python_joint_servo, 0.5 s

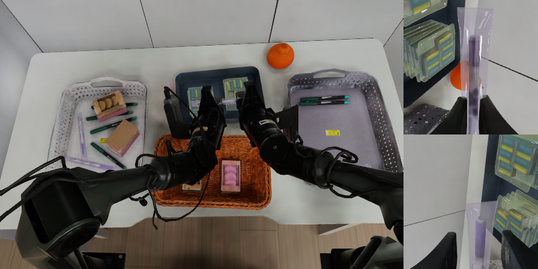R joints 47 93 -47 76 -27 33, 370 -72 197, 82 21 -53, -52 -11 -85, 32. L joints -55 107 -60 -81 -38 -45, 373 -9 186, 84 -22 -49, 52 10 85, 8. Camera -2 1 864, 40 4 -92, -3 -100 -6
right.servo_j([0.814, 1.631, -0.825, 1.324, -0.469, 0.577])
right.gripper.move(0.032)
left.servo_j([-0.954, 1.860, -1.046, -1.410, -0.663, -0.790])
left.gripper.move(0.008)

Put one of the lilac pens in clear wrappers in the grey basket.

right.servo_j([0.803, 1.631, -0.826, 1.316, -0.454, 0.576])
right.gripper.move(0.028)
left.gripper.move(0.000)
